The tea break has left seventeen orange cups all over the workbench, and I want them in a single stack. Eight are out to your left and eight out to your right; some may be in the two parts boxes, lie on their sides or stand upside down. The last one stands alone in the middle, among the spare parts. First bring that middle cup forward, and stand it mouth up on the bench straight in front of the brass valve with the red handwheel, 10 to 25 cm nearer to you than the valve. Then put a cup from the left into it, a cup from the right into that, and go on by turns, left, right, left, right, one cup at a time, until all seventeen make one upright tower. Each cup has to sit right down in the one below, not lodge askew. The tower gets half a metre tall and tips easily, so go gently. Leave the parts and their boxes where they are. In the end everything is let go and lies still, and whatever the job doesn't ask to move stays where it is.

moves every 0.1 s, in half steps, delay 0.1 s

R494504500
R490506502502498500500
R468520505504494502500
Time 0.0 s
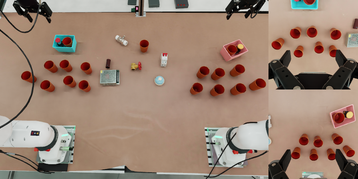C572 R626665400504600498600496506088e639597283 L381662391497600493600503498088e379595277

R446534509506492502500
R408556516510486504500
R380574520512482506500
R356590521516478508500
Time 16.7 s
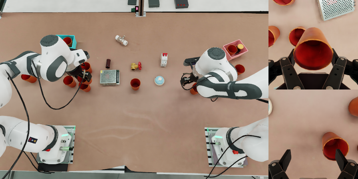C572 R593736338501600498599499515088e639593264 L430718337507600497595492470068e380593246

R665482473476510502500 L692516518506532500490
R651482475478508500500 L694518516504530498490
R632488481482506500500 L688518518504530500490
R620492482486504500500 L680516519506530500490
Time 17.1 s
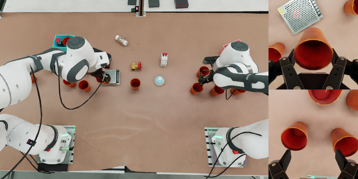C572 R620736336502599485600499507088e645593259 L462718337511599499586490450068e387593259

R598500484490500500500 L664518521508528502490
R584506484494496502500 L654520523508526502490
R562514483498494502500 L636524521506520502490
R546522485498494502500 L622526520506514502490
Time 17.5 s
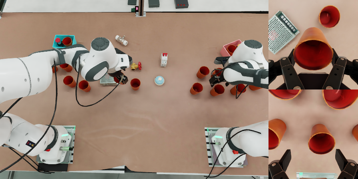C572 R632737334502598482600499505088e647593258 L482718338512599501578491438068e394595270

R528524489 L602532520504506502490
R514526494 L588536518
R508522498 L568540515
R508520502 L552544515
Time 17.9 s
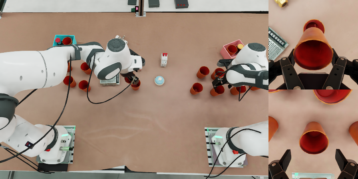C572 R634740332502598482600499505088e647593259 L495722339512599500575491434068e400599279

R508514504 L534542515504496504490
R508510504 L520540514504496504490
R508508506 L512530512504496504490
R506506506 L508522512504496502490
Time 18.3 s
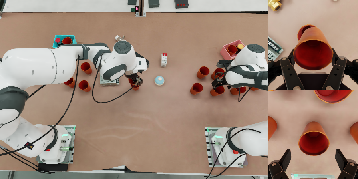C572 R634741332502598482600499505088e647593260 L498727339512599500575491434068e403601283

R506506506 L508514512506496502490
R506506504 L506510512506496502490
R504504504 L504508512506496504490
R500502504 L504508510506494504490
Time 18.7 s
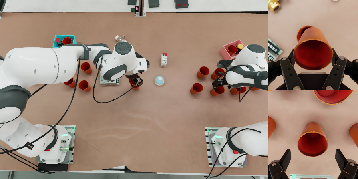C572 R636742332502598482600500508088e647593260 L498728339512599500575491434068e404602284

R498500504 L504508510504494504490
R496498504 L506508508504496502490
R496498504 L506508506
R496498504 L506506504
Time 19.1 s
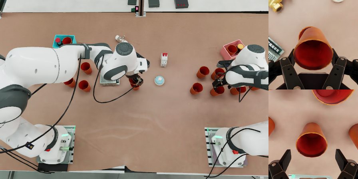C572 R636742333502598482600499508088e646593261 L498728341511599502576493435068e404602285

L504502500
hold
hold
hold
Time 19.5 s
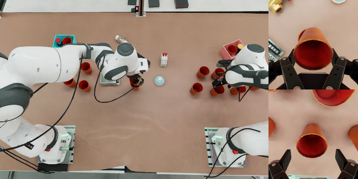C572 R636742333502598482600499508088e646593261 L499729341511599502576493435068e405603286

L496498500
L496498500
L496498500
L496498500
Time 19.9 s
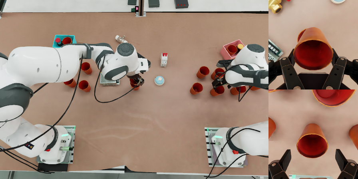C572 R635742333502598482600500508088e646593261 L499729341511599502576493435068e405603286

L496498500
L496498500
L496498500
L496498500
L496498500
L496498500
L496498500
L496498500
L496498500
R500504500 L492498502
R500510502502500500500 L488496506
R500512504 L486496508
R500518504 L488500504
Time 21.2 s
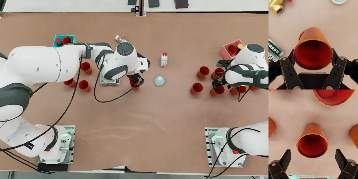C572 R635743333502598482600500508088e646593262 L499729342511599503577493436068e405603286

R500522504 L490502500
R500522506 L492504496
R498524506 L492508496
R498526504 L492510496
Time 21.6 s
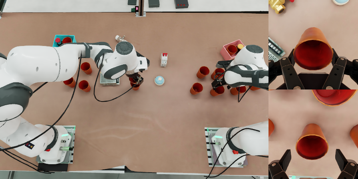C572 R635744333502598481600499507088e645593264 L498729342511599502577493436068e404603286

R498522504 L494510496
R498524504 L494512496
R498524502 L496514498
R498522502506498502500 L496514498
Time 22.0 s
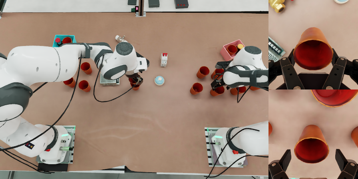C572 R636747333502598481600499507088e644593267 L498729342510599502577494436068e404603286

R498524502 L496516498
R496524500 L496518498
R496522498 L498518498
R496518496 L496520500
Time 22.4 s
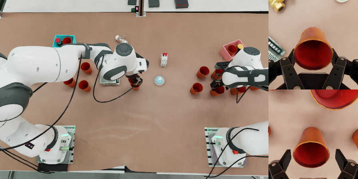C572 R636749333502598482600499507088e643593270 L497730341510599502576494436068e404603286

R496514494 L496522500
R496510494502498502500 L496524500
R496508492 L496526500
R496506492 L500530502496500504490
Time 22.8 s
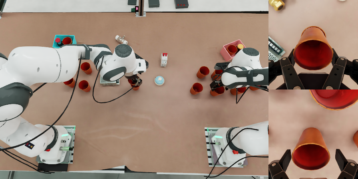C572 R636750333502598481600499507088e643593271 L496732341510599503576494436068e405603286

R496506492 L504532504492500508490
R496506492 L506530504492500510490
R496506492 L512530508490500512490
R496506492 L518530510488498514490
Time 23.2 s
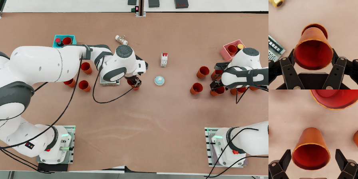C572 R636750333502598481600499507088e643594271 L495734340506600500576495435068e406604288

R496506492 L520528510490498512490
R496504494 L522530508490498514490
R496502496 L522532506488500516490
L520530506490500514490
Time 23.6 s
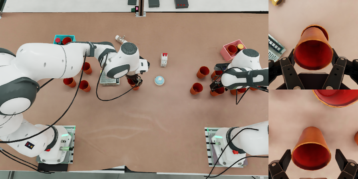C572 R636751332502598482600500508088e643593271 L496736341501600496577497436068e408606291

L522532508490500514490
R498496502 L520534508488500516490
R500496502 L518532506490500514490
R502496502 L520530506492500512490
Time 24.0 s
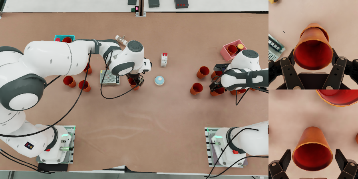C572 R635751332502598482600500508088e643593271 L496738342495600491577498436068e411610295

R502496500 L520530506492500510490
R500496500 L518530504494500510490
R500496500 L516530506494500510490
R498496500 L516532504496500508490
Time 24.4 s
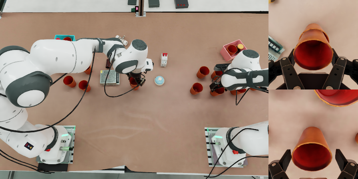C572 R635751332502598482600500508088e643594271 L498740342492599489577499436068e413613298

R498496500 L514534502496500506490
R500496500 L512534502496500506490
R500496500 L510536502
L510536502
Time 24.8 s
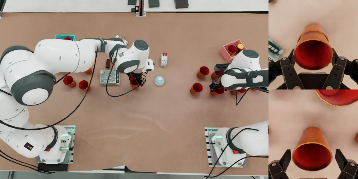C572 R635751332502598483600500508088e643593271 L498742342491599488577499436068e414615299

L510534502
L510534500
L512536500
L512534502
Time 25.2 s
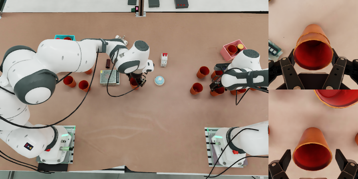C572 R635751332501599483600500508088e643593270 L498744342490599487577499436068e415616300

L512538502
L512544502
L512548502
R500500500 L500500500500500500490
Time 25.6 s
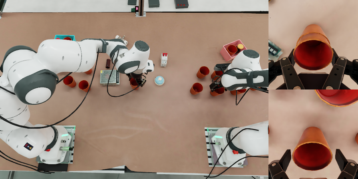C572 R635751332501599483600500508088e643593270 L498744343490599488577500437068e415616300

hold
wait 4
L502502496
L504502494
L504500494
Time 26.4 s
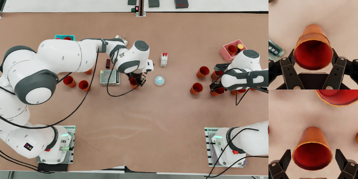C572 R635751332501599483600500508088e643593270 L497744343489599488577501437068e415616300

L504500494
L502500496
L502500496
hold
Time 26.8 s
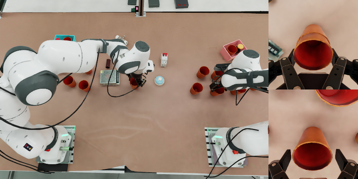C572 R635751332501598483600500508088e643593270 L498744342489599488577500437068e416616299

hold
hold
hold
R500500500500500500460 L500500500500502500520
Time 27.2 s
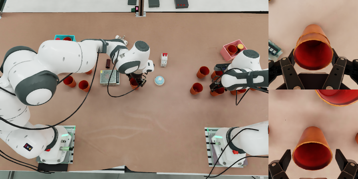C572 R635751332501598483600500508088e643593270 L498744342490599487577500437068e416616299

R500500502500500500460 L500500500500500500520
R500500502500500500460 L500500500500500500520
R500500502500500500460 L500500500500500500513
R500500500500500500460
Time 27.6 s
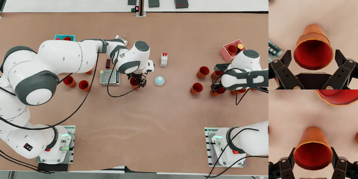C572 R635751332501598483600500508068e643593270 L498744342490599487577500436088e416616299

R500500500500500500460
R500500500500500500460
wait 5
R500494500 L500496500
R500488500 L500490502
R500464502 L502466504
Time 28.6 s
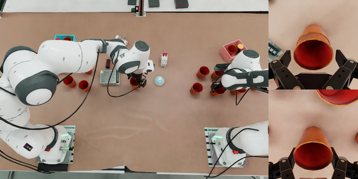C572 R635751331501598482600500508068e644593268 L498744342490599488577500436088e415615299

R500438502 L502442504
R494396506 L478412504500498500500
R490364506 L454392503502496500500
R454350511510482498490 L398412500504490498500
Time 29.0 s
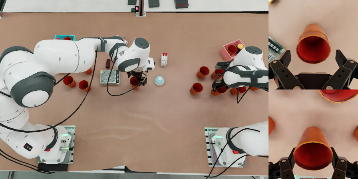C572 R633738331500598480600502509068e647593257 L497733344492599488578499437088e411610294

R422352513514466498490 L348442493506486498500
R380388514516450498490 L306480482508482498500
R348424515516440498490 L290506478510480496500
R328462517514436500490 L286518474512480496500
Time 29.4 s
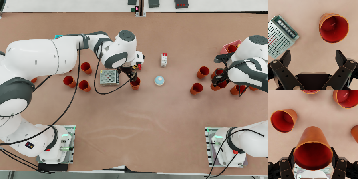C572 R619721333502599488596501529068e651594245 L477728345494599490582499443088e402602285

R318486519510434500490 L290520472512480496500
R313498524510434500490 L300516472512482494500
R309506534510434502490 L310512474512482494500
R303512538508434502490 L328510479512484496500
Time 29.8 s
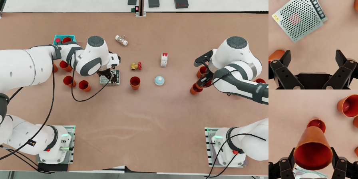C572 R590715333505600498578497563068e648593248 L445732342498600494588499453088e390595270

R299516540508434502490 L342510481512484496500
R295518540508434500490 L366512481510488496500
R293520542508434500490 L384516484510492498500
R293520542510432500490 L404520486506496498500
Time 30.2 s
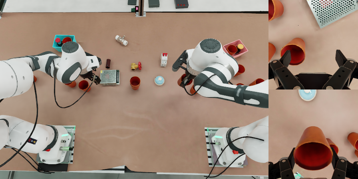C572 R565713334503600504556495583068e640593257 L426734341500600498591499459088e385593261

R295520544510432500490 L420524488
R299520544512434500490 L442528493
R303522544512436500490 L458532495
R313524542510440500490 L476530498
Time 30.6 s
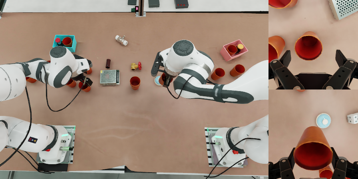C572 R535711338499599511522490597068e626595269 L416739339501600500592499460088e383593259

R323528539510444500490 L486530500
R341534537508454500490 L494528502
R357540533506462500490 L496524504
R377548530504476500490 L496520504
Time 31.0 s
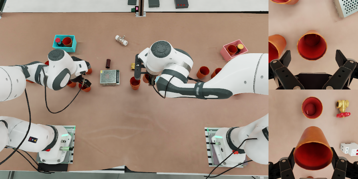C572 R515711340495599514500486599068e615599277 L415741338501600500592499460088e383593260

R393552526502486498490 L496516506
R416560522502492498490 L496512506
R434566519 L496512506
R456566517 L496510506
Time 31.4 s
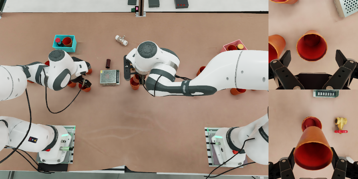C572 R505714341494599514495486599068e609603282 L415741338501600500592499460088e383593261

R468562515 L498510506
R476554514 L498508504
R478546512 L502504504
R478540512 L502500504
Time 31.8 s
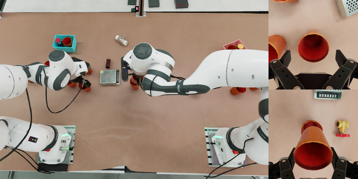C572 R504718342495599513494487599068e606605284 L414743338501600500592499460088e383593262

R478536512 L504498506
R478536512 L502496504
R478536512
R478536512
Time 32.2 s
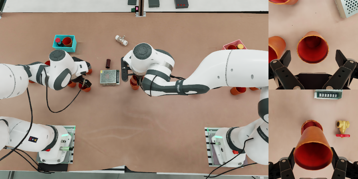C572 R504718342495599514494486599068e605606285 L415743339501600500591499459088e384593263

R480534510
R484528506
R492516504
R498504504
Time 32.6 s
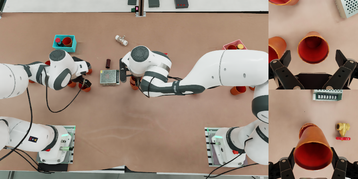C572 R501723343495599514495486599068e603608287 L415743339501600500591499459088e384593263

R502494502
R504490500
R506492498
R508494498
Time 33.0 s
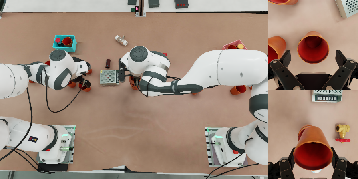C572 R500723344495599514495485599068e602609287 L414743339501600500591499459088e384593263

R510494496
R510494496
R510494496
R510496496
R510496496
